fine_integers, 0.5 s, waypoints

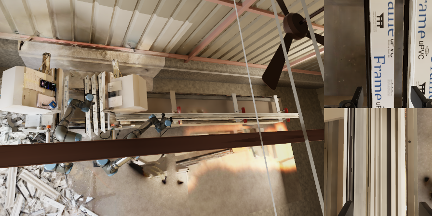R 448 -995 313, 35 -17 -92, -93 1 -35, 87. L 645 -113 191, 0 0 -100, 4 -100 0, 67. Camera -2 -2 2652, 22 -39 -90, -9 -92 38
44833,-99534,31331,-20469,21293,-5603,8699,64518,-11306,19135,-31386,-570,-29,6711

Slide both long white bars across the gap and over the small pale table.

47067,-103503,31771,-20961,21719,-4966,8747,64535,-11300,19129,-31399,-587,-10,6677
